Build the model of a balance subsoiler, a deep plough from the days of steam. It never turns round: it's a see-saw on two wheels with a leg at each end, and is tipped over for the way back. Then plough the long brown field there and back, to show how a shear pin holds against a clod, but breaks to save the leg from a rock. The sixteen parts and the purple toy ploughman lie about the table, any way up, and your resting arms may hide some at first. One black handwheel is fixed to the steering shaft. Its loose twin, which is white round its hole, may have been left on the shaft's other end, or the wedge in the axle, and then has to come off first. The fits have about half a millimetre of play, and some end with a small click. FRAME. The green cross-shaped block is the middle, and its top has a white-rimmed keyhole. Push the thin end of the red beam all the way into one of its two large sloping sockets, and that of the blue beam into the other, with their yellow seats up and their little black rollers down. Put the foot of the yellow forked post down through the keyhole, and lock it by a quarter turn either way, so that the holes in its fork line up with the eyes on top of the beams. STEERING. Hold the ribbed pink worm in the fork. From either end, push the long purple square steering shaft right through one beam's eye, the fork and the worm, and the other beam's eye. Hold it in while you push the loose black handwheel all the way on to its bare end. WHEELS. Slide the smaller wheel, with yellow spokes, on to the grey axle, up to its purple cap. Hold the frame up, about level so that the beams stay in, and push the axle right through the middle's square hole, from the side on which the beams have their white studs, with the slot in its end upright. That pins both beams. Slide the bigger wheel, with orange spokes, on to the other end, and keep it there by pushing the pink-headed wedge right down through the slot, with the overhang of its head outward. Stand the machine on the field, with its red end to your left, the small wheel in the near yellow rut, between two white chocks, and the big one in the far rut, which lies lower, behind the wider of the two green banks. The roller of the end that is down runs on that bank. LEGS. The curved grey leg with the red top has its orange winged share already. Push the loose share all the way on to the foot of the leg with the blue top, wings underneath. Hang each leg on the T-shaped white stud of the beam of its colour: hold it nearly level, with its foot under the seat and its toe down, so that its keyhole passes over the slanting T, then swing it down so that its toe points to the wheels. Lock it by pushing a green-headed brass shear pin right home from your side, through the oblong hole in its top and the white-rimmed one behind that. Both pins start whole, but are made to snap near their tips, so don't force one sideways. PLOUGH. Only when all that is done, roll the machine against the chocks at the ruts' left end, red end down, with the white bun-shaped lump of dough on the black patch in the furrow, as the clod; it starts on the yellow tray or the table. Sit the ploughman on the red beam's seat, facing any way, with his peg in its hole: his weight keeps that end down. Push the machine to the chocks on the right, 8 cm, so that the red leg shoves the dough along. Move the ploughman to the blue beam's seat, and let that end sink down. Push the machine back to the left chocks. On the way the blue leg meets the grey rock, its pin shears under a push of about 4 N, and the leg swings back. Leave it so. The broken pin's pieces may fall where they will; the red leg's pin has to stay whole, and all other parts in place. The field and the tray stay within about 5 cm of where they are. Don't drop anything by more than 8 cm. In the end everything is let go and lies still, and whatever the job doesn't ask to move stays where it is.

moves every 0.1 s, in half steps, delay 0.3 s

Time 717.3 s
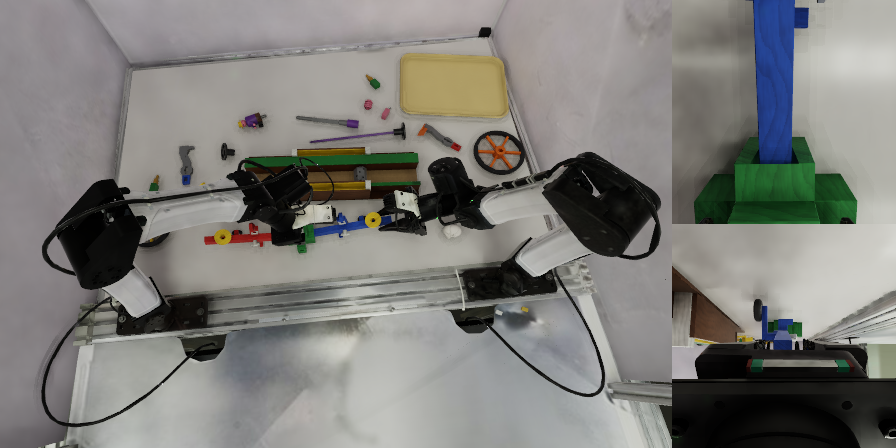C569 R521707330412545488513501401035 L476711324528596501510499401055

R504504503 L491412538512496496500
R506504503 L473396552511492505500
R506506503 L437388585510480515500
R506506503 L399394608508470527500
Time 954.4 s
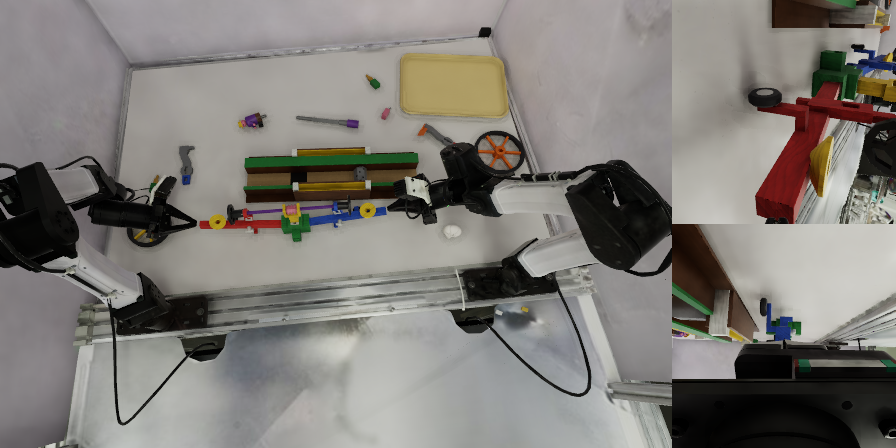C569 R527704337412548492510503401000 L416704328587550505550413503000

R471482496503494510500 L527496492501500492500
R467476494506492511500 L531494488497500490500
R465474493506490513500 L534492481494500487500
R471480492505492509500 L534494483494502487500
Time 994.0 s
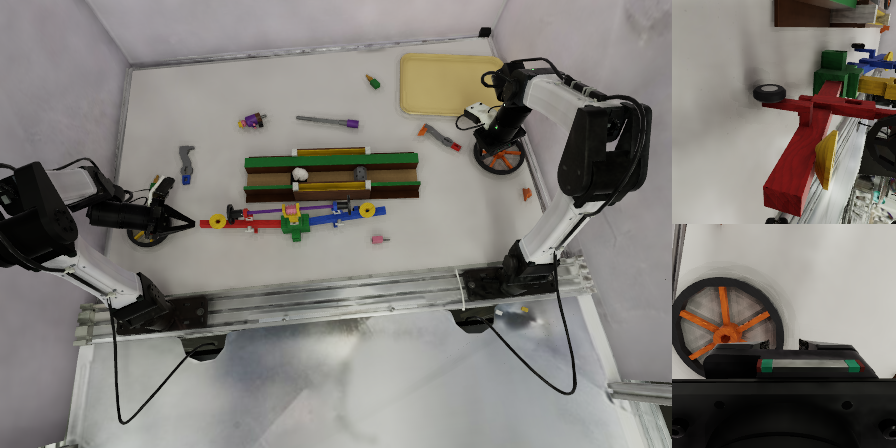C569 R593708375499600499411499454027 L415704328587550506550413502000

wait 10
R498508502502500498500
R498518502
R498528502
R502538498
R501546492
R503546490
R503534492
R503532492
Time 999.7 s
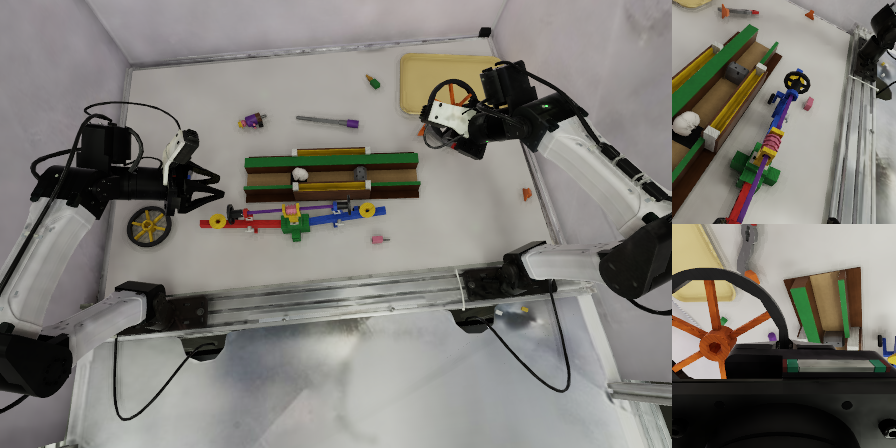C569 R552670367455578542481538409008 L448654330588543518530477407043

R334336464607402534492 L611336528631558452500
R335330458614404537492 L605338518628558449500
R336326451619408543492 L596360511613546453500
R340318447623412548492 L589378504599534458500
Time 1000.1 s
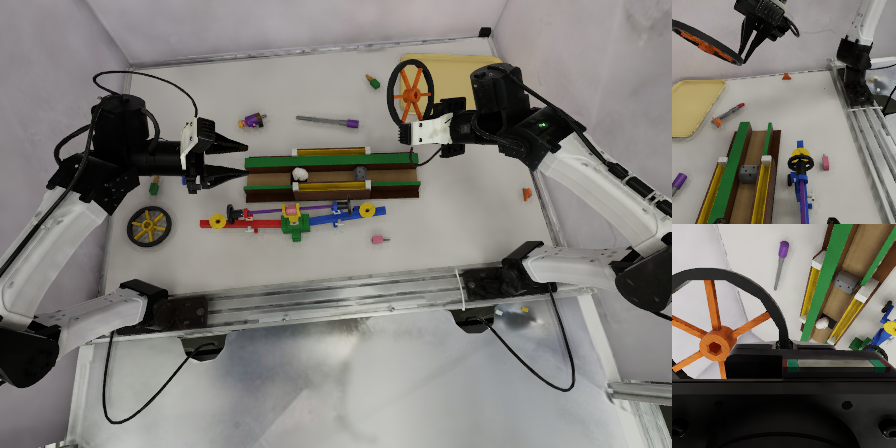C569 R530654362428556540515570430009 L465636334597522508502523403043

R358332450616422549492 L567412503571516470500
R379350456610432550492 L547438508548504479500
R412370457591446544492 L526456511530498486500
R433382454578456542492 L514466514521494489500
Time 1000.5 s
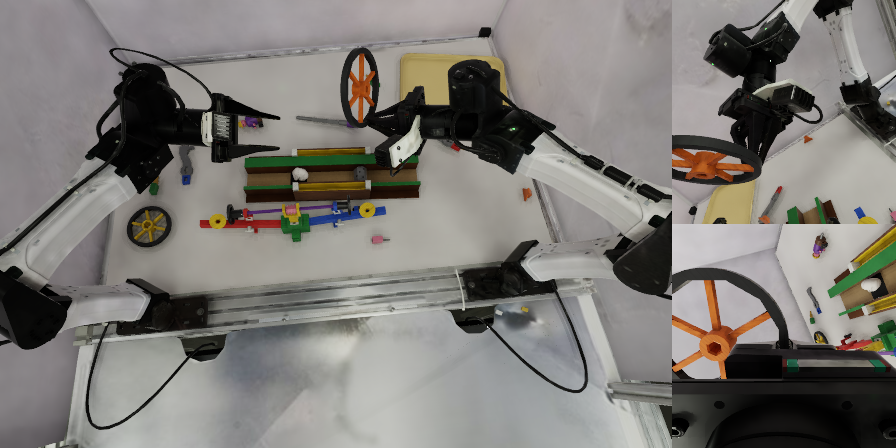C569 R506640357408531525525594477008 L479623336600505492490560420043

R460394459557468535492 L510470515517494492500
R477404463542478529492 L508470513517494492500
R490422471527486523492 L508472513517494492500
R493434477520490517492 L508474513515494492500
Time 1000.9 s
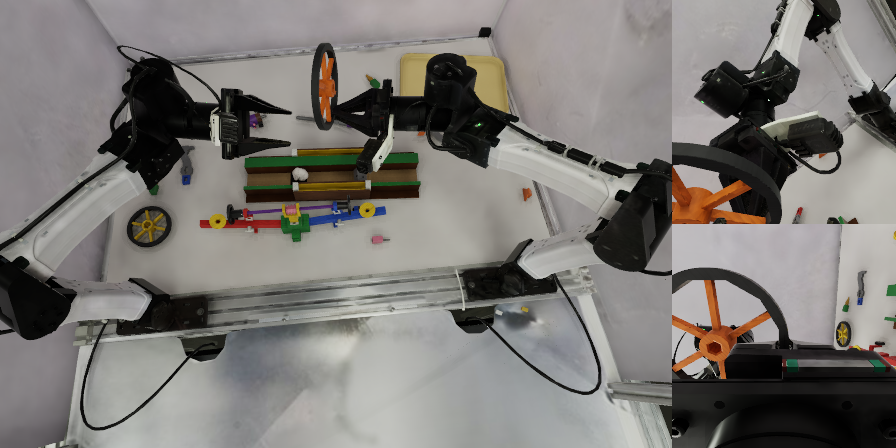C569 R495633354402515512516598509009 L482621336599503490490564424043

R493444479516490516492 L508478511513494492500
R495446478514492514492 L505484505509496495500
R495452480512492513492 L503490504506498497500
R498466486507496509492 L500496502
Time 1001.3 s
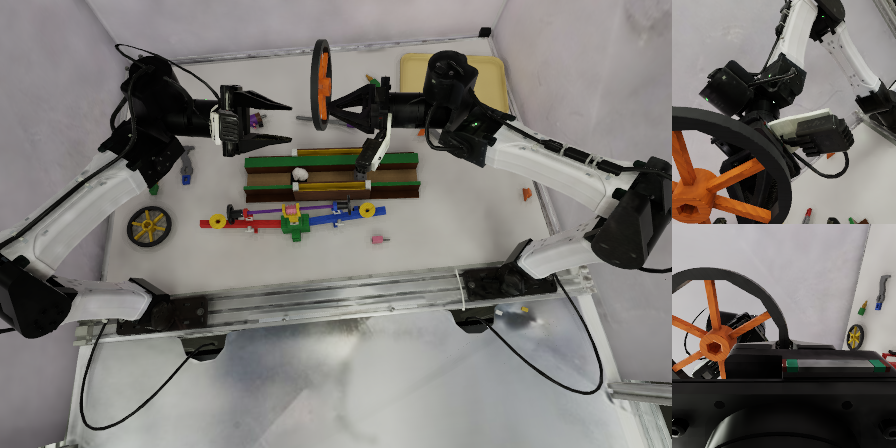C569 R493629353401509509511598519009 L482619337600502491492568427043

R501482494503498506492
R502494500
L500504500
L500504500
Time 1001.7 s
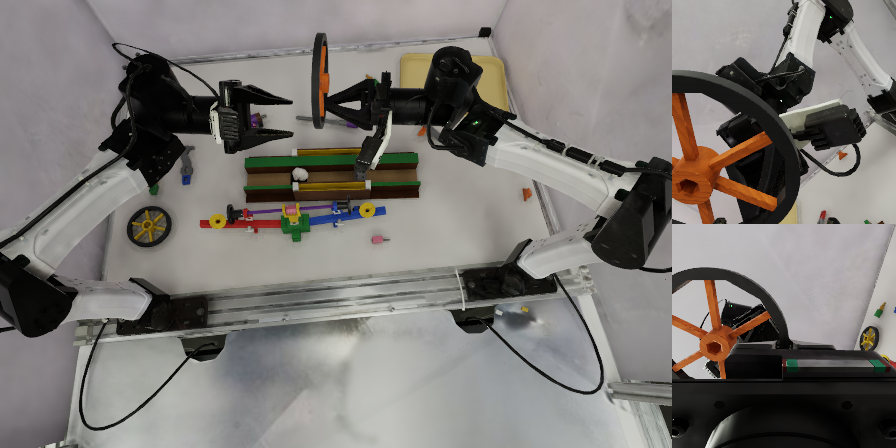C569 R492623350400503505504597524009 L483617337600500493495571429043

R502504502 L500504500
R502502502
R502504502
R502502502
hold
R502504502
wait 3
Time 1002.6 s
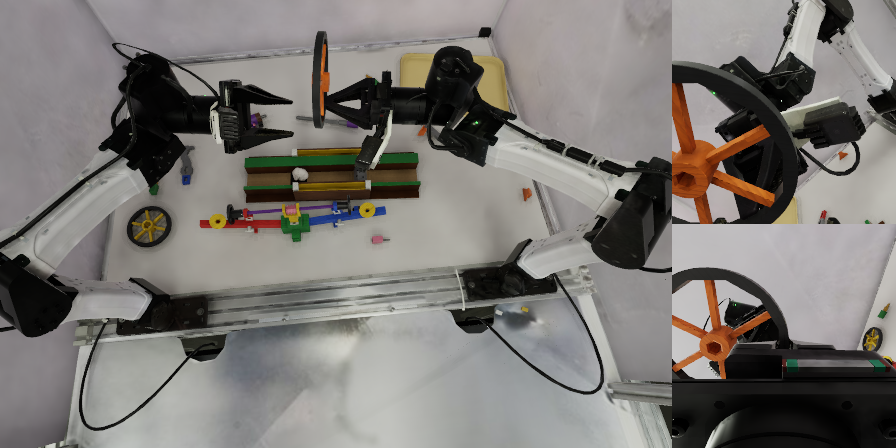C569 R492622350400502505503597525009 L483617337600500493495571429043

R502504500
R502506500
R500506500
R500506500
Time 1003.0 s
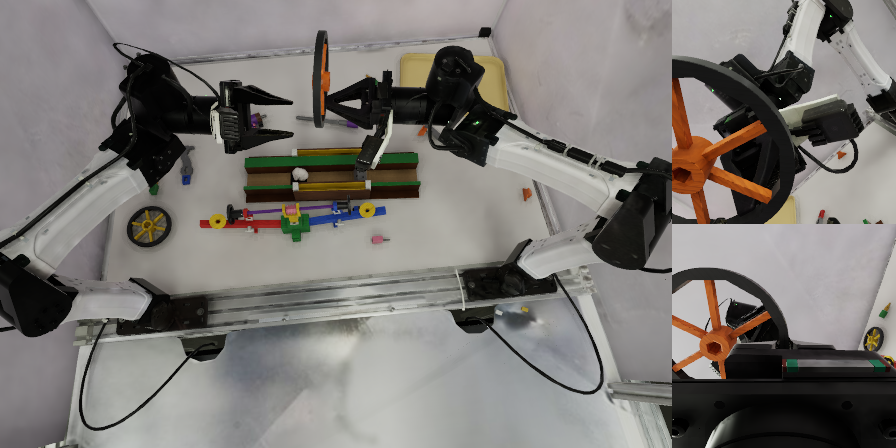C569 R492621350400502505503597525009 L483618337600500493495570429043

R500508502
R500508502
R500508500 L509500495498500502500
R500506502 L521502491497500504500
R500506502 L531498490498500502500
L535494493502500500500
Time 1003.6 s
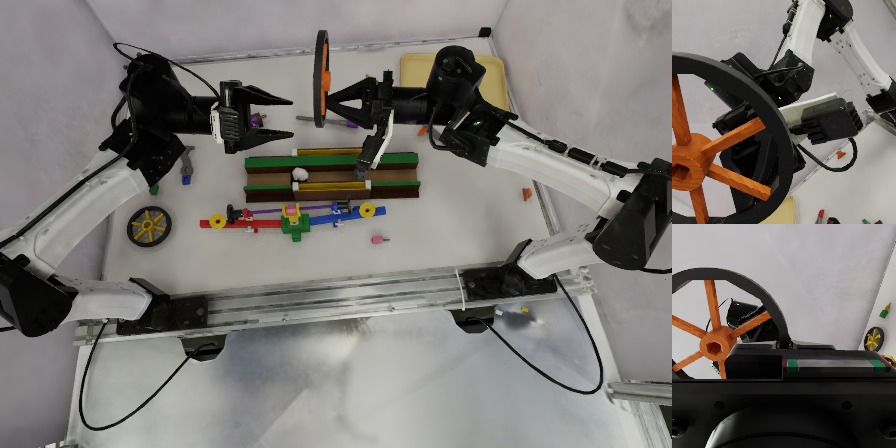C569 R493621350400502505503597525009 L483618337600500493494570429043

L534496499
L533496502
L522492501
L520490499
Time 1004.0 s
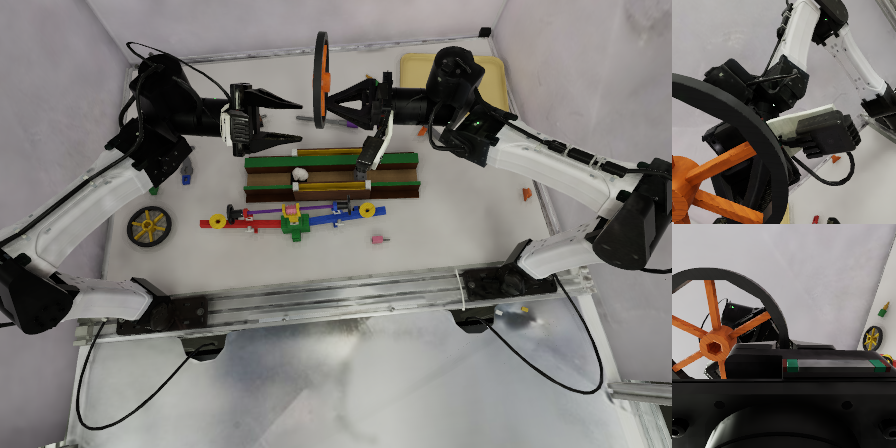C569 R493622350400502505503597524008 L487618335600502491492569428043

L516490502
L518492502
L520494499
L520494499
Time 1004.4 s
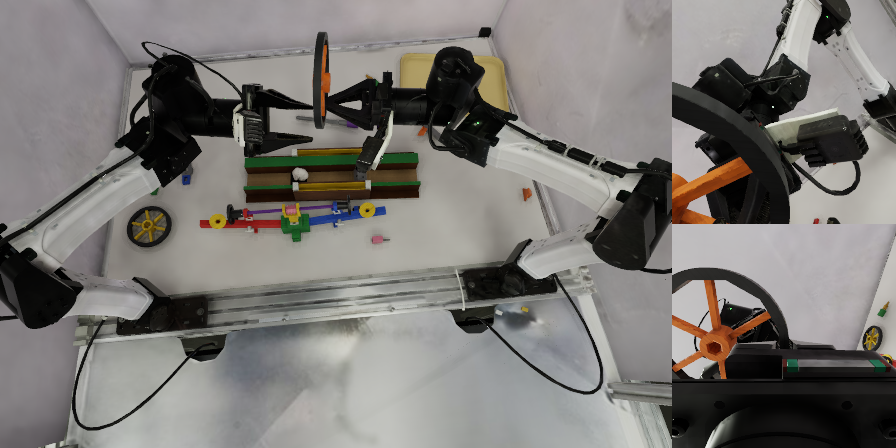C569 R493622350400502505503597524008 L491618336600502491492569428043

L516492498
L512490500
L508490501
L506488499
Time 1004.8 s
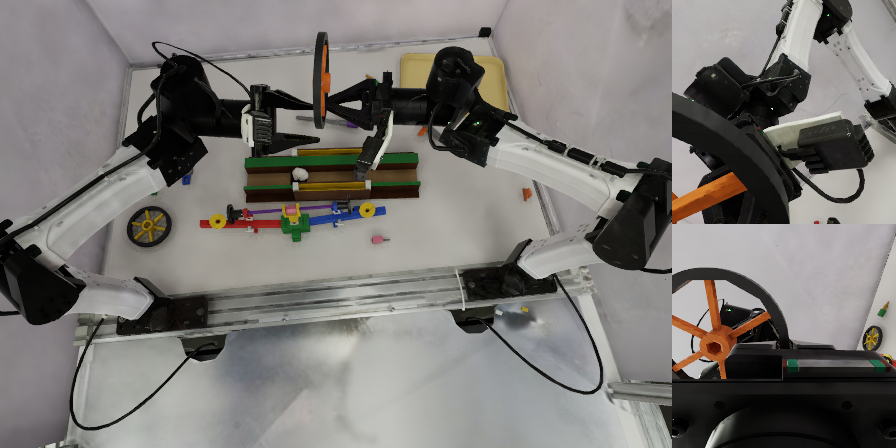C569 R493622350400502505503597524008 L493619335600502491492569428043

L504488499
L504488497504498497460
L504490497504498497460
L502492498504500497472
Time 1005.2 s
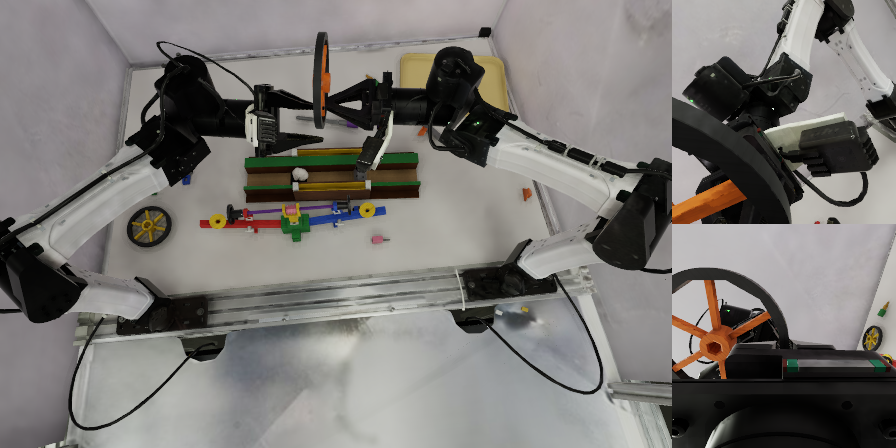C569 R493622350400502505503597524008 L494619336600502492492569428043

L502492498504500497492
L502492498504500497492
L502492498504500497492
L502492498
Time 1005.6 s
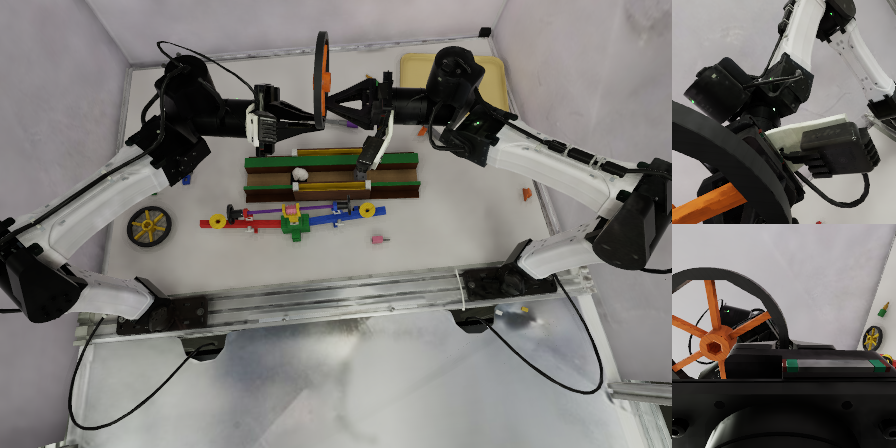C569 R493622350400502505503597524009 L495618336600502493493569428009

L502492498
L502492498
L500492498
L500494498
R498504498 L500494498
L500494498
L500494498
L500494498
L500494498
L500496498
L500496498
R498504498 L500496498
R498504500
R498504500
R498504500
R498504498
R507506505496504499523 L498500498498502500492
R516510512494508499523 L494506497496504503492
R509504505496504501521 L496502499498502502492
R500490498502500502500 L498506502496500503492
R521498503496502499500 L499506504
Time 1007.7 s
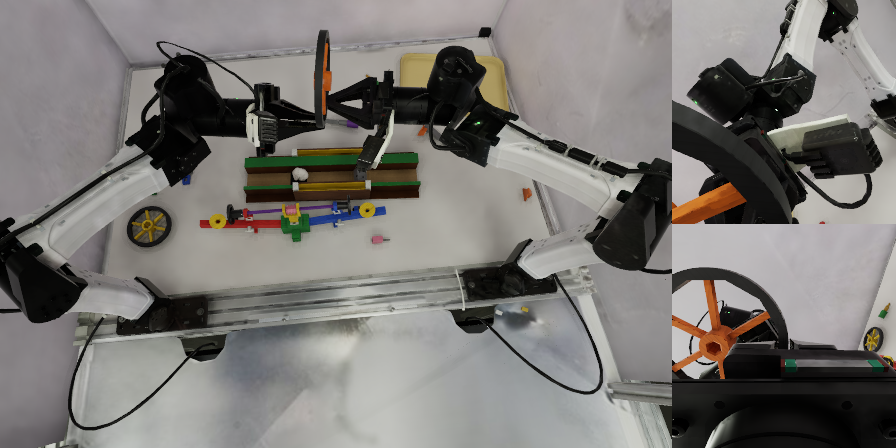C569 R493622350400502505503597524020 L495617336600501493494570429009

R545508508492504497500 L499506504
R563510518473512494500 L499506504
R572510527454520490500 L495506507
R554538539421528482500 L493506509
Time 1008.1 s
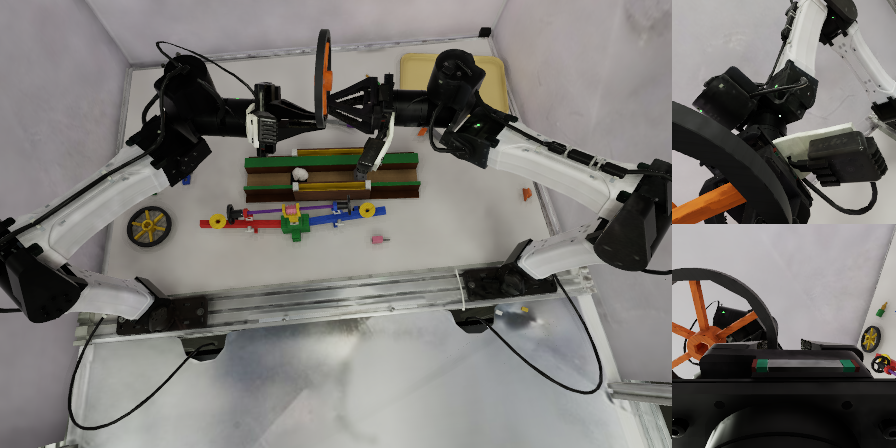C569 R494623349400502505504597524031 L496617335600501492493571430009

R531564538396534476500 L493514509495496505492
R523586537379542472500 L495518507495498507492
R525590535373550471500 L495516505495498507492
R534584530375560472500 L495516505495498507492
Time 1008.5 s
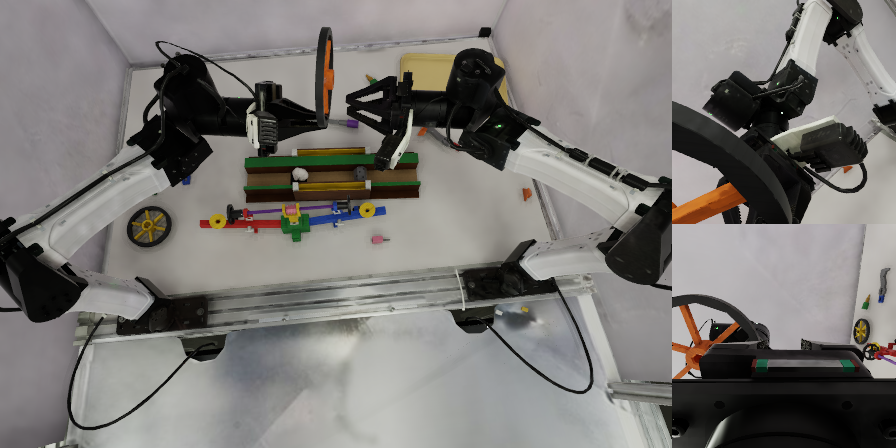C569 R502627353401510512511599503031 L496616335600500491494572431009

R542580525377568472500 L497512504495498505492
R552580515381576472500 L497508504
R562580508383582471500 L498504502
R574578498389590470500
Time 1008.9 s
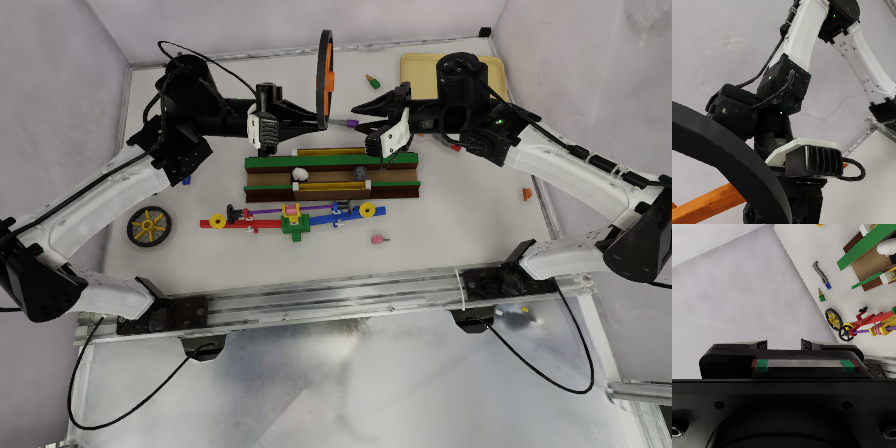C569 R506643357409536521520581445031 L496617335600501491493571430009

R584576493395596468500
R595568483404602464500
R604562478410606462500
R607548472424604462500
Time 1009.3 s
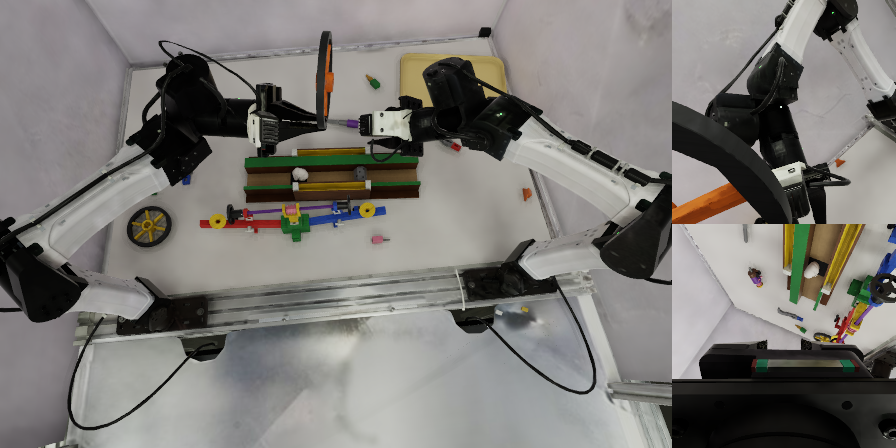C569 R515658358426562525501539408031 L495618335600502492493570429009

R607536470437600464500
R583518475454580472500
R560506480467560480500
R531494490481538490500 L482512513499492504492
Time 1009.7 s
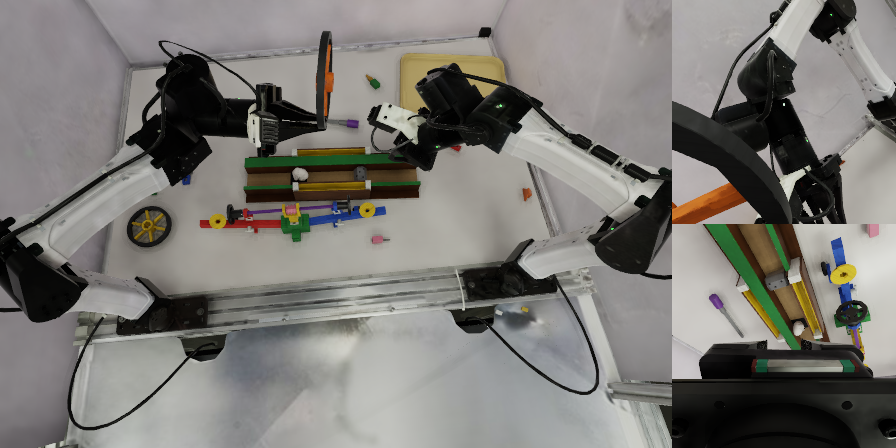C569 R529668353452585523461503408031 L495618335600502492493570429009

R516490496491524495500 L464524529497482508492
R504486501498514500500 L465524527495484509492
R499482506500508502500 L478518515497488506492
R497480508503506504500 L494512503499496504492
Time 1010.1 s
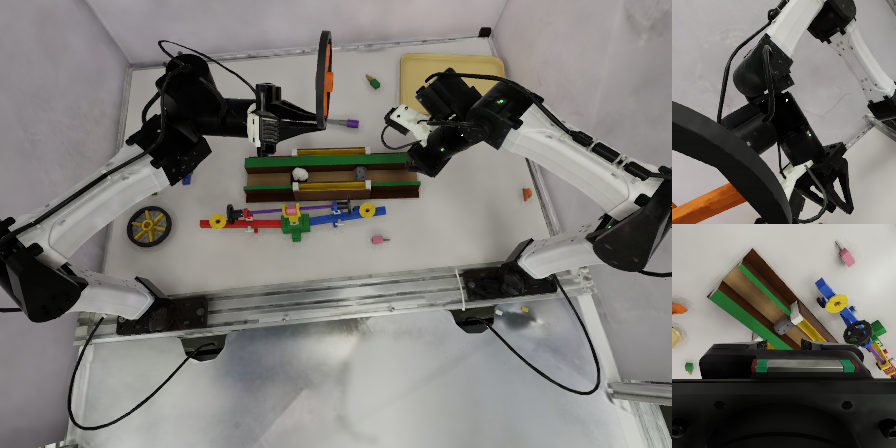C569 R539672349469593518437494423031 L494619337600503494494569428009

R497480508 L502512498
R497482508 L502512498
R499490506 L501510496
R501496504 L501508496
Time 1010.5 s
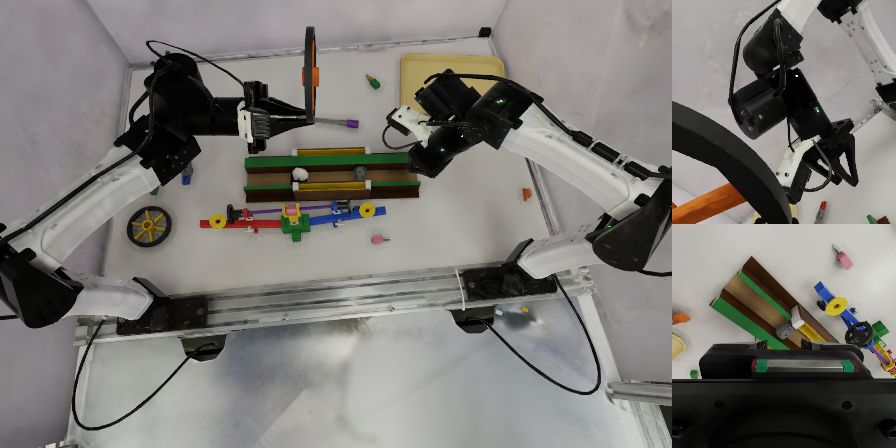C569 R539671349469593518435493424031 L491619339600505499496569428009

L501504496
hold
hold
hold
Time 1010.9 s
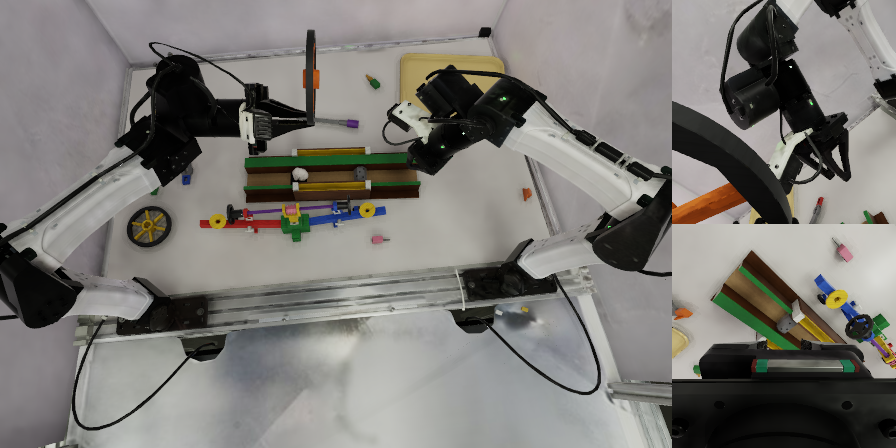C569 R538670349469593520434493425031 L491621339600506500496568427009

L463524523495484509492
L427550546490468519492
L392578565486454530492
L373592579485444536492
L372600586481444541492
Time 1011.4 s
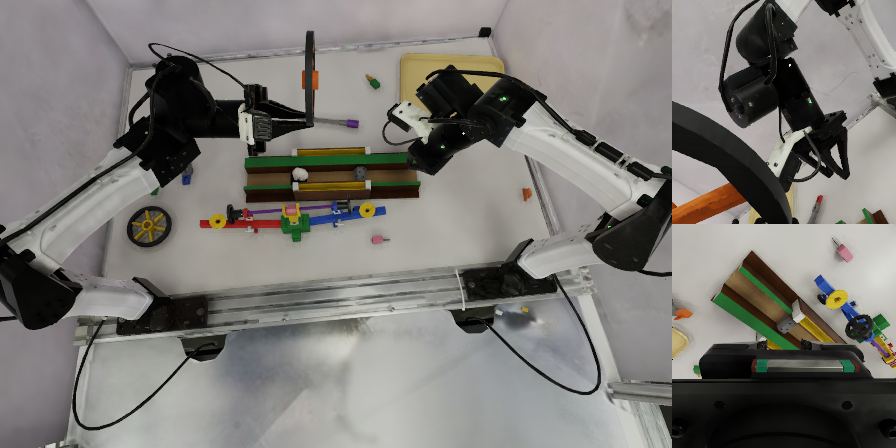C569 R538670349469593520434493425031 L487623340600509504497567426009

L375608589478446545492
L373614588476448548492
L368616582474452550492
L367616578472456550492
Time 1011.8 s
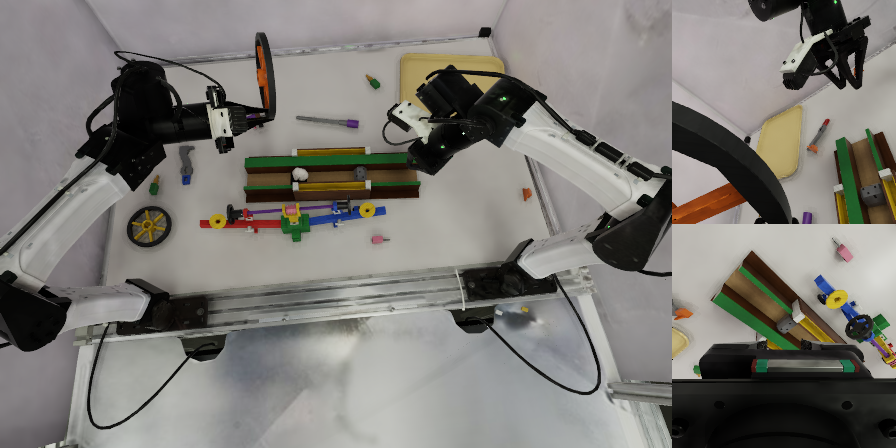C569 R538670349469593520434493425031 L467634353591526532509563423009

L365616579470458550492
L365614579468462551492
L365612575468464551492
L365608575466468549492
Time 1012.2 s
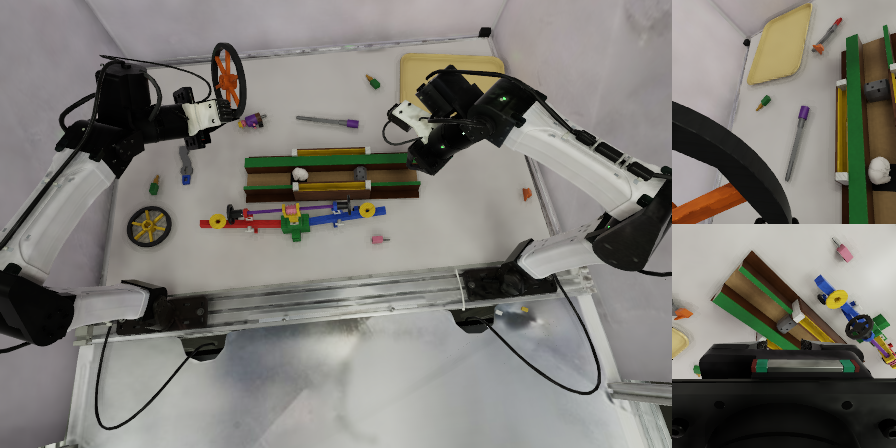C569 R538670349469593520434493425031 L449649364575548547515556419009

L362610571464472549492
L360610571462474547492
L360612567460478548492
L361612565455480544492
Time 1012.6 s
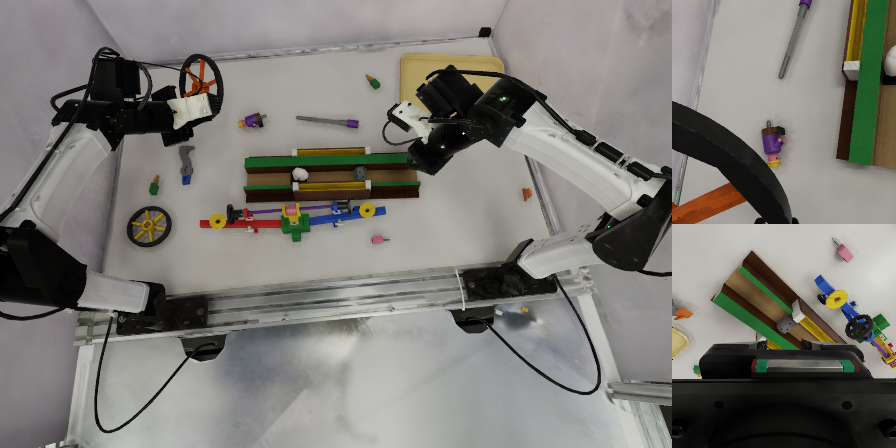C569 R538670349469593520434493425031 L428666375551571549519547414009

L361610565453482543492
L363610563451486539492
L362612557448488537492
L368620538446490533492
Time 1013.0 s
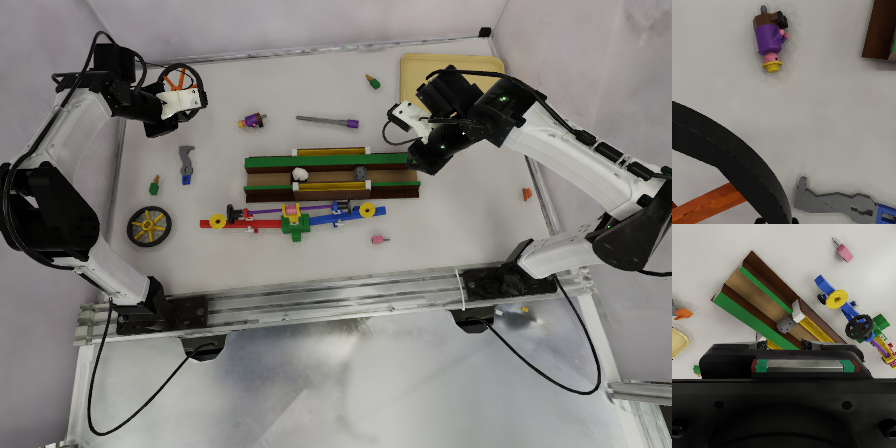C569 R538670349469593520434493425031 L405684388524590537522532408009

L375626519443492530492
L404620489449496523492
L431612469456498516492
L464588458469500508492
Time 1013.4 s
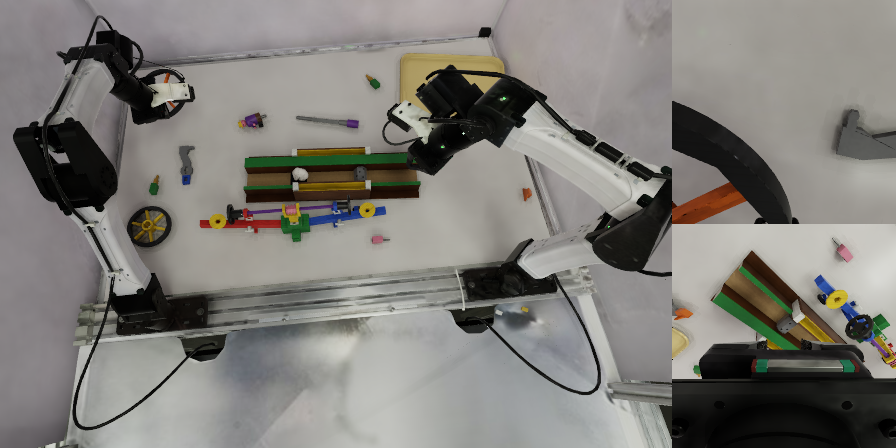C569 R538670349469593520434493425031 L387699399508597521524519405009

L484564470480500503492
L493544481488500500492
L494536489492500499492
L495530491494500499492
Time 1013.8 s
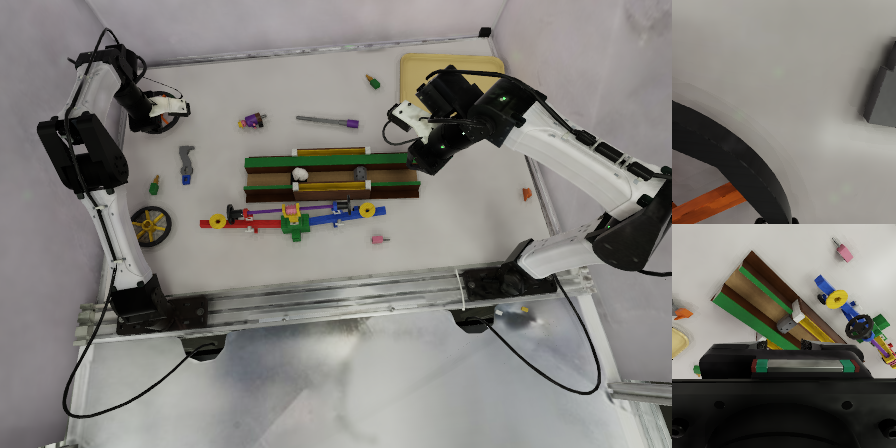C569 R538670349469593520434493425031 L377713398499600504524504403009

L495530491494500499492
L497528490492498499492
L495524493494498499492
L495522493494498499492
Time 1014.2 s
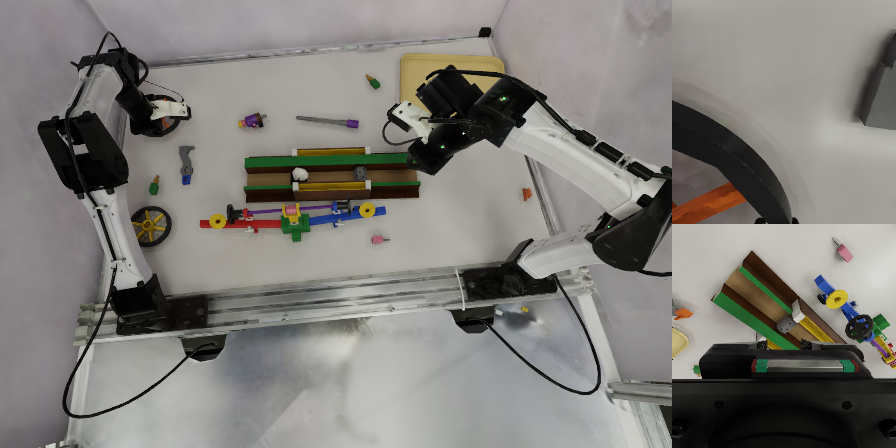C569 R538670349469593520434493425031 L377715397498600502524502403009

L495516495
L497508496
hold
L502494502
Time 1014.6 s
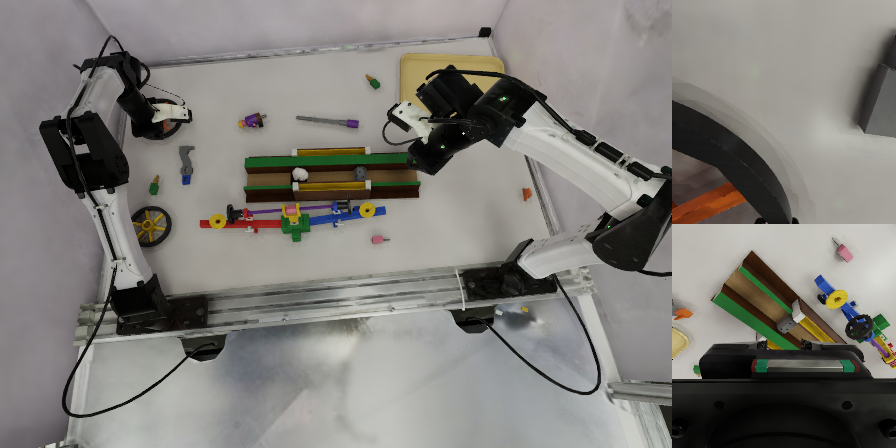C569 R538670349469593520434493425031 L376718396499600500524501403009

L502494502
L501494504
L501494504
L503494504
L502496502
hold
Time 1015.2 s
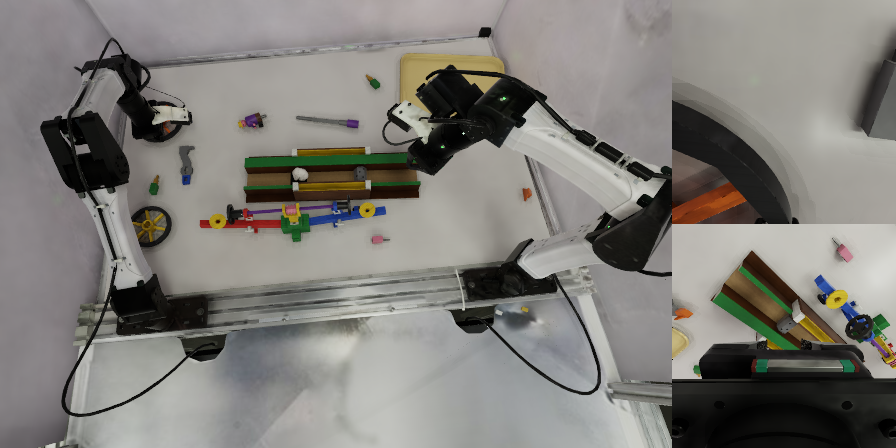C569 R538670349469593520434493425031 L376719396499600499524500403009

hold
L508500501
L512502502502500498492
L514504502
L510508501
L510512499
L506514497
L499518496
L497518494498500498492
L499516496
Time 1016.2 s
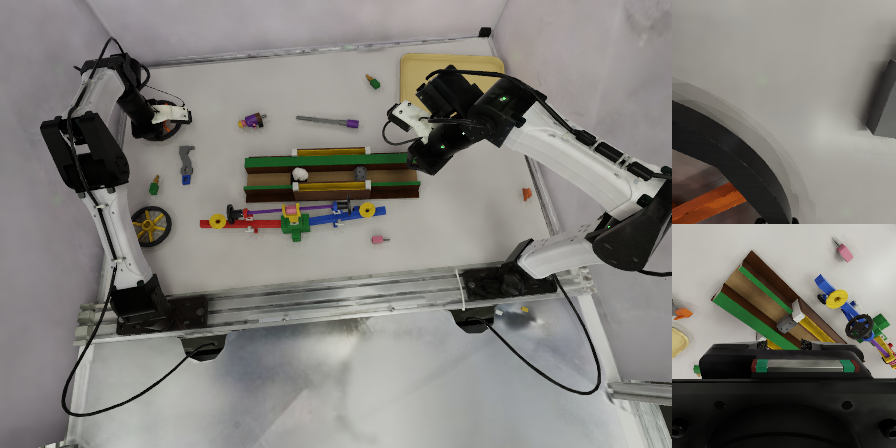C569 R538670349469593520434493425031 L376719396499600500525500403009

L503514496
L503514496
L503514496
L503514496
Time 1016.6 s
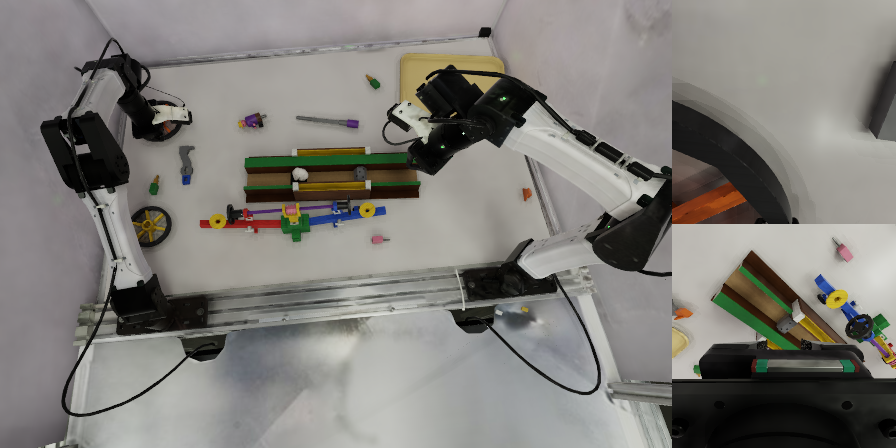C569 R538670349469593520434493425031 L376719396499600500525500403009

L503514496
L503514496
L501510496
L501510496
L501510496
L506492501502500500518
L509474507504500499518
L504486503502500500516
L498498500500500500500
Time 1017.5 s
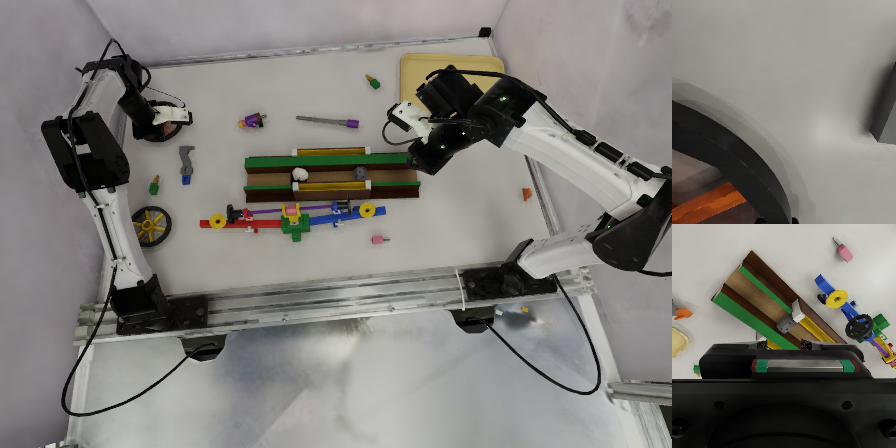C569 R538670349469593520434493425031 L376720396499600500525500403009

L507464507504500497500
L522432513507500495500
L545414508511500490500
L563404500514498484500
L612414477518500471507
